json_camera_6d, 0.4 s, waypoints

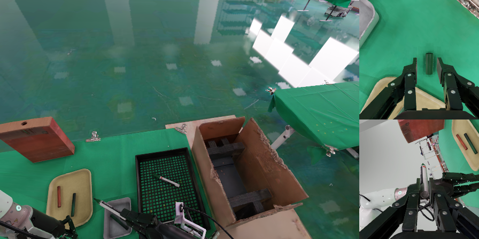R -167 293 489, -91 -30 28, -15 88 45, 13. L -377 430 554, 14 75 65, -60 59 -55, 30. Camera 778, 7 -65 -75
{"right": {"position": [-0.167, 0.293, 0.489], "rotation": [0.383, -0.365, 0.848, -0.152, 0.881, 0.448], "gripper": 0.013}, "left": {"position": [-0.377, 0.430, 0.554], "rotation": [0.787, 0.308, -0.535, -0.600, 0.586, -0.545], "gripper": 0.030}}

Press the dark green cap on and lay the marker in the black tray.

{"right": {"position": [-0.168, 0.294, 0.487], "rotation": [0.381, -0.366, 0.849, -0.151, 0.881, 0.448], "gripper": 0.000}, "left": {"position": [-0.383, 0.432, 0.553], "rotation": [0.789, 0.315, -0.528, -0.601, 0.578, -0.553], "gripper": 0.030}}
